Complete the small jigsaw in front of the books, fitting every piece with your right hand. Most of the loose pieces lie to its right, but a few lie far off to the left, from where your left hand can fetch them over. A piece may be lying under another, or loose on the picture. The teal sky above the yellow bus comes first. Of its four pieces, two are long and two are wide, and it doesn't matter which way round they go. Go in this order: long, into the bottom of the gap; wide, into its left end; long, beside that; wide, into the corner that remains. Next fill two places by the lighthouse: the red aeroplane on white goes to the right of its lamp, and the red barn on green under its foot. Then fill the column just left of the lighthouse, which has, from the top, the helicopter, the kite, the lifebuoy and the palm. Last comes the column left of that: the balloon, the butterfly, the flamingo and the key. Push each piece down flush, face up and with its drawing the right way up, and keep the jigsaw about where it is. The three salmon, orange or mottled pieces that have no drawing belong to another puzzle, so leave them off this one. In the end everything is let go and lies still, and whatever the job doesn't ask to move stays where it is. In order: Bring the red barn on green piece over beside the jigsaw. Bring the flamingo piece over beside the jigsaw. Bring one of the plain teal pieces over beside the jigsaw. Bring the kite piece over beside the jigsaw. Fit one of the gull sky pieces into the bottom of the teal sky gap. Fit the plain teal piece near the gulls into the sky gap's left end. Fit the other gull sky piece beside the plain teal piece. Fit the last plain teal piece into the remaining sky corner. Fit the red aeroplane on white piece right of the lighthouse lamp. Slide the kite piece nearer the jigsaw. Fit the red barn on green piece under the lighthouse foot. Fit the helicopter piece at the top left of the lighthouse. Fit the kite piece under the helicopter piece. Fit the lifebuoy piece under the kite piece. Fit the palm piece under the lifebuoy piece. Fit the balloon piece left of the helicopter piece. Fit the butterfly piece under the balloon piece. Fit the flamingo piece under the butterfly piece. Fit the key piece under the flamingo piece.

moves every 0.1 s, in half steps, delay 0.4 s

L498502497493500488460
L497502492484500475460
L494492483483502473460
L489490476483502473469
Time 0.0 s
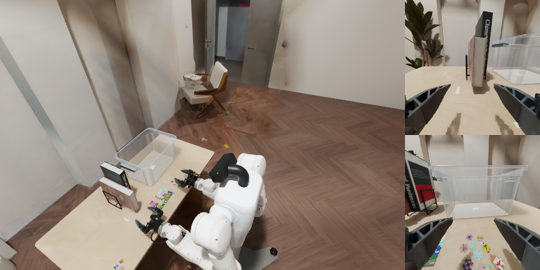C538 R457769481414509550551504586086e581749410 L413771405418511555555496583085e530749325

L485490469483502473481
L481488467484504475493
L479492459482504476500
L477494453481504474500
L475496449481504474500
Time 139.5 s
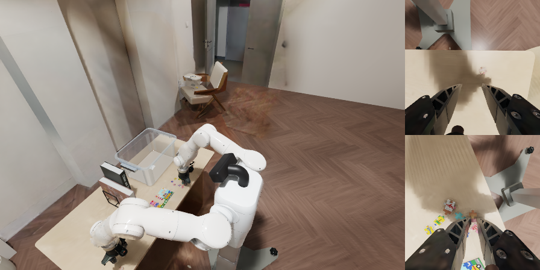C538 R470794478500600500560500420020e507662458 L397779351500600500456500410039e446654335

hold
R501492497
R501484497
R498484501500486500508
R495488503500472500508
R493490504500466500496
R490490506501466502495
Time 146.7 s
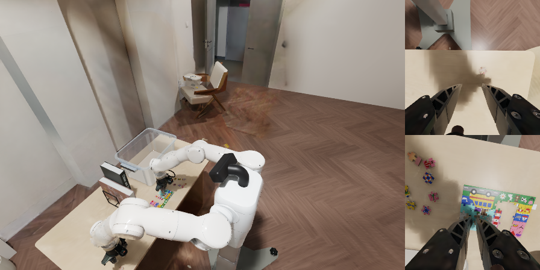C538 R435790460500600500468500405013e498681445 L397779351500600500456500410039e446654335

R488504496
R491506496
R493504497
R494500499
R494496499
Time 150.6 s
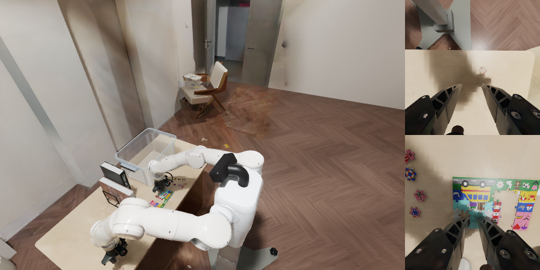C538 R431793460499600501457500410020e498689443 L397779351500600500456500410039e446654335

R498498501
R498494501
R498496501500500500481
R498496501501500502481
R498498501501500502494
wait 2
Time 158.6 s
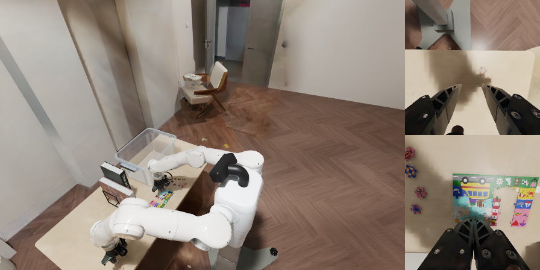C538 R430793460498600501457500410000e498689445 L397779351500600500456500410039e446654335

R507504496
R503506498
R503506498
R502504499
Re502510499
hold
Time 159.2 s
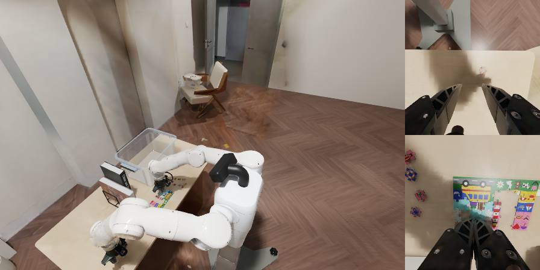C538 R431793460498600501457500410000e498689445 L397779351500600500456500410039e446654335

hold
hold
hold
R502502499499500498500
R503502498
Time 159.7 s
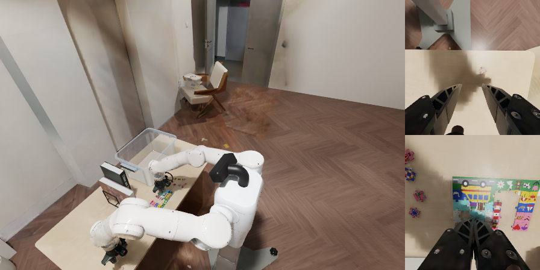C538 R431794460498600501457500410000e499689445 L397779351500600500456500410039e446654335

hold
hold
R500492500
R498484501
R494488502501500502500
R488494503502500506500
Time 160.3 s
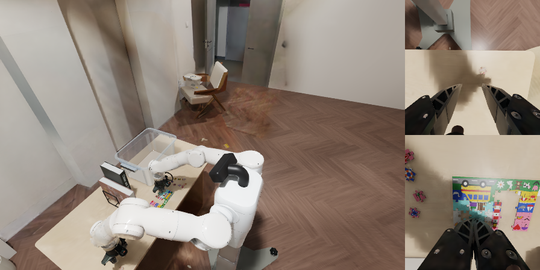C538 R431794460498600500457500410000e499689445 L397779351500600500456500410039e446654335

R492498503
R495496503
R495494503
R497496502
hold
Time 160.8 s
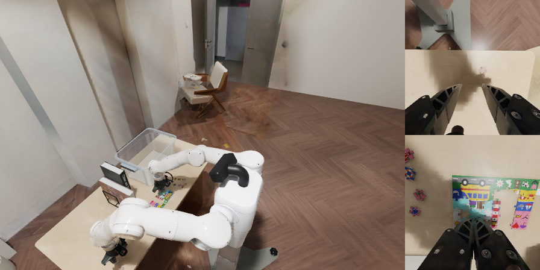C538 R431793460497600501457499410000e499688446 L397779351500600500456500410039e446654335

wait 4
R503500498501500497500
R507500496500500496500
R506506494
R504510495
R503508498
R502504499
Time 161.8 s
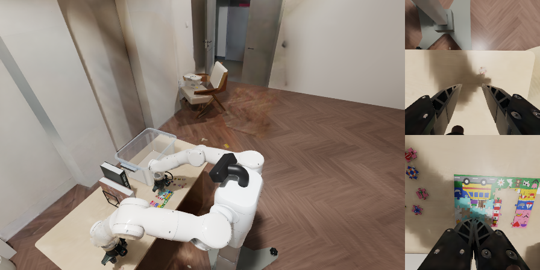C538 R430793460498600501457500410000e499688446 L397779351500600500456500410039e446654335

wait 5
R502502499
R503502498
hold
Re501508497
R500494500e500500500
R497484499e499492503
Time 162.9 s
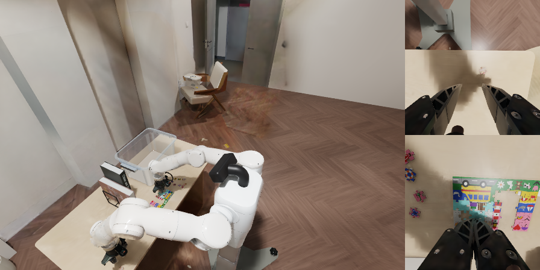C538 R431794460498600501457500410000e499689445 L397779351500600500456500410039e446654335

R492488503
R487494506500502504500
R490500504
hold
R497496502
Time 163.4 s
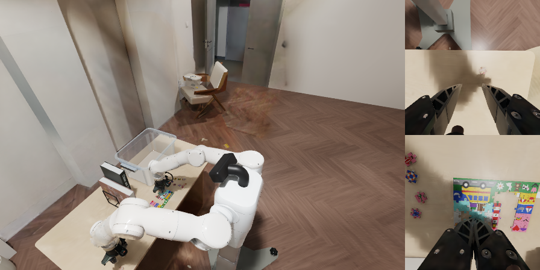C538 R431793459499600500458500409000e499689446 L397779351500600500456500410039e446654335

R497496502
R497496502
R496498500
R497498502
hold
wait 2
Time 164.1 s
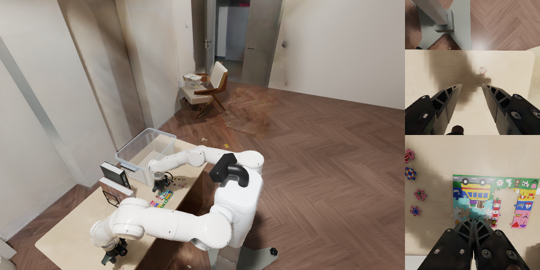C538 R430793460498600501457500410000e499689446 L397779351500600500456500410039e446654335

R490500504502498503500
R484500508503498508500
R485500507503500508500
R490500511503502505500
R487500513503500505500
R487502513503500505500
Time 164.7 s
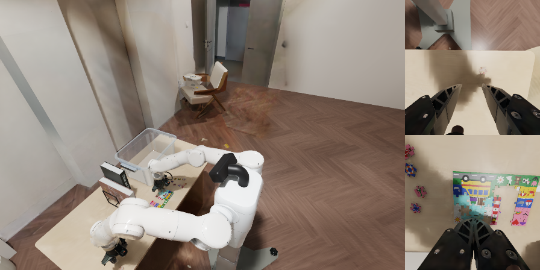C538 R429792460497600501457500410000e499689446 L397779351500600500456500410039e446654335

R489506509502500506500
R493506504
R500506504
R502506503
R502506503
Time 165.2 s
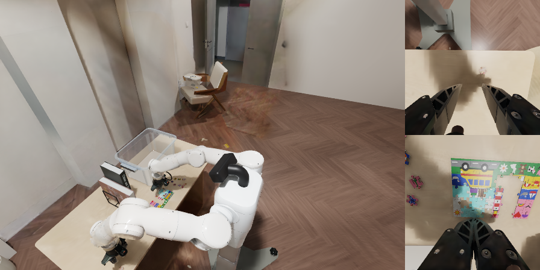C538 R425793462490599503457498410000e499690446 L397779351500600500456500410039e446654335

hold
hold
hold
hold
hold
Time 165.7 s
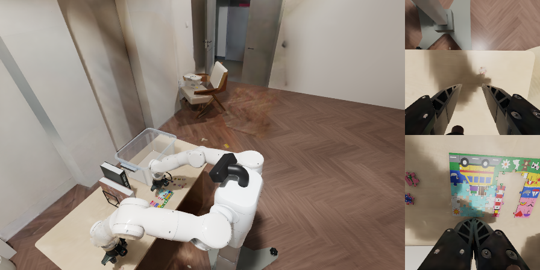C538 R425794463489599503457498410000e499691446 L397779351500600500456500410039e446654335

hold
hold
R502500499
R503500498501500497500
R505498497
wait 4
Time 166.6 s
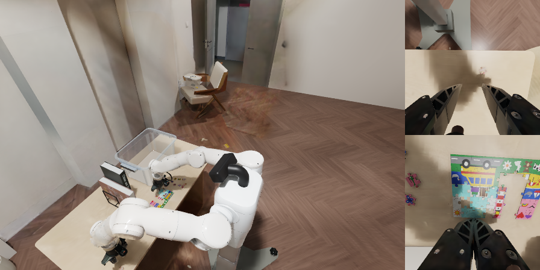C538 R425794463490599503458499409000e499691446 L397779351500600500456500410039e446654335

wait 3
R500494500
R498488501
R504490500499500498500
R511494495497500495500
R515498493498500494500
R510498494498500494500
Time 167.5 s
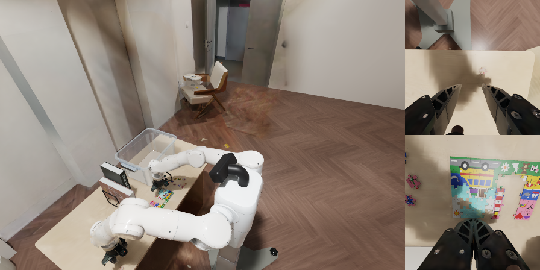C538 R426794462490599503458499409000e499690445 L397779351500600500456500410039e446654335

R512500493498500494500
R509502492
R507502493
hold
hold
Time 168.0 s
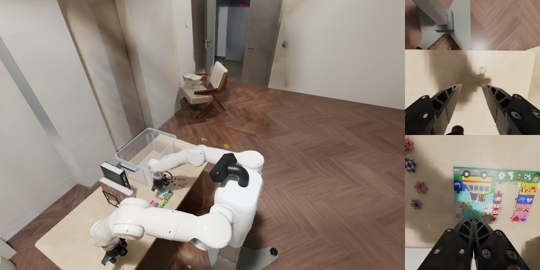C538 R428792461494600502457500410000e499688446 L397779351500600500456500410039e446654335

hold
hold
R503502498498500497500
R510504496497500495500
R512506493498500494500
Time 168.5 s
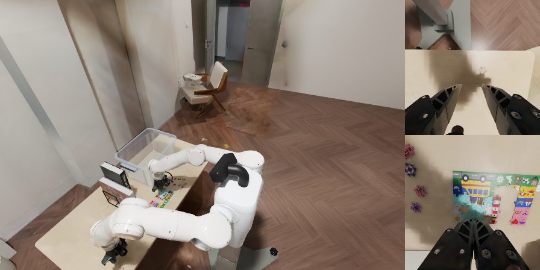C538 R429792460495600502457500410000e499688446 L397779351500600500456500410039e446654335

R512506493
R506508494
R504510495
R502508496
R503506498
hold
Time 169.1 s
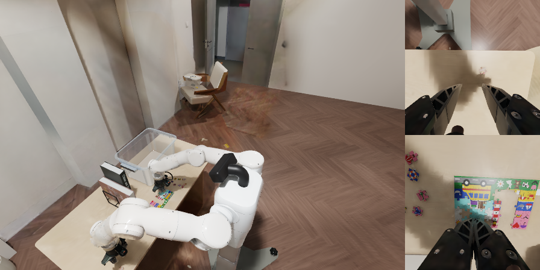C538 R431793460499600501457500410000e499689446 L397779351500600500456500410039e446654335

hold
hold
hold
hold
R500502500
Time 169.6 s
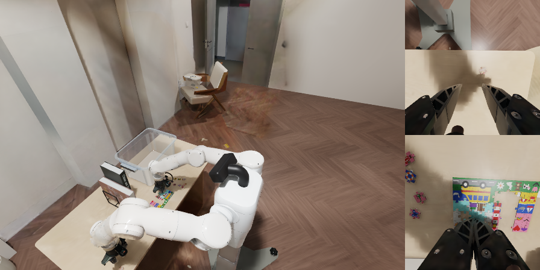C538 R432794459499600501457500410000e499689446 L397779351500600500456500410039e446654335

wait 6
R499492498
R497484499
R489488516500500504500
R485496528501500509500
R490502530503502508500
R493502523
R493502519502500503500
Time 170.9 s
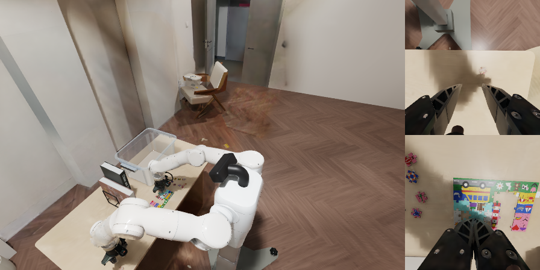C538 R431793460499600501458500409000e499688446 L397779351500600500456500410039e446654335

R492502517502500506500
R494502516502502506500
R495500518
R494498516502500503500
R496502509
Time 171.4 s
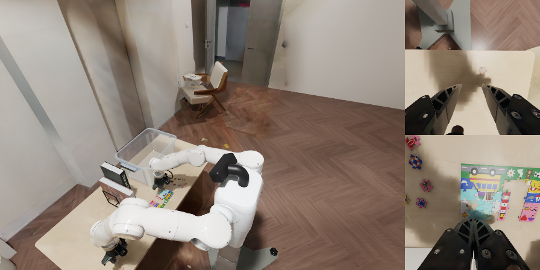C538 R428793465494600502458499409000e499690447 L397779351500600500456500410039e446654335

R500506504
R501506502
hold
hold
hold
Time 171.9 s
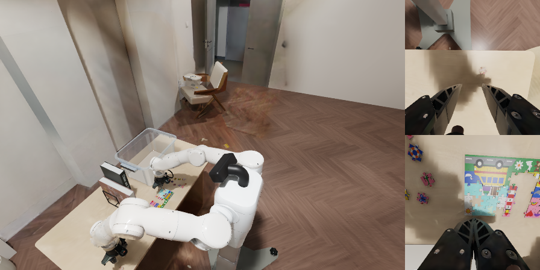C538 R427793468490599503458499409000e500690448 L397779351500600500456500410039e446654335

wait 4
R502500499
hold
R504498500499500498500
R504498500
hold
hold
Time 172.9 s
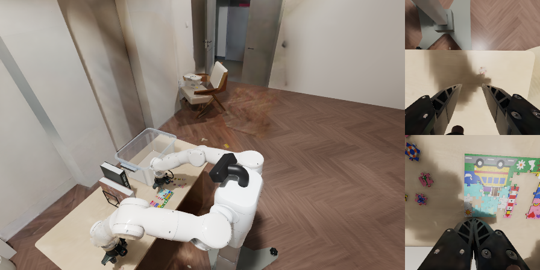C538 R427794468490599503457499410000e500691448 L397779351500600500456500410039e446654335

hold
hold
hold
hold
hold
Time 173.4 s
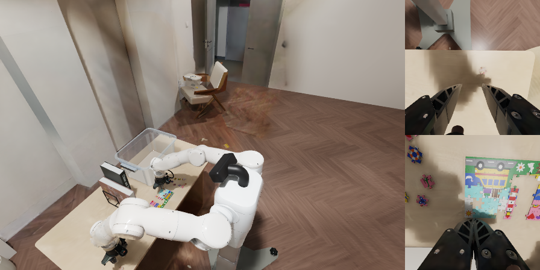C538 R428794468491600503458499409000e500690448 L397779351500600500456500410039e446654335

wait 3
R502500499499500498500
hold
hold
R501504497
hold
hold
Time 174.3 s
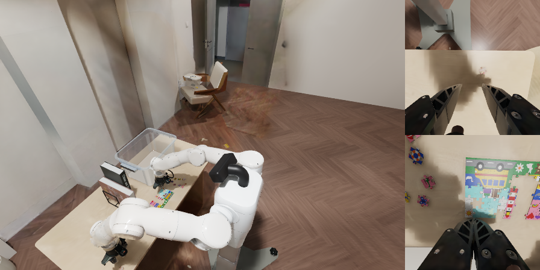C538 R428794468491600503457499410000e500690448 L397779351500600500456500410039e446654335

hold
hold
R498492501500500496500
R498484501498500489500
R496484490497484492529
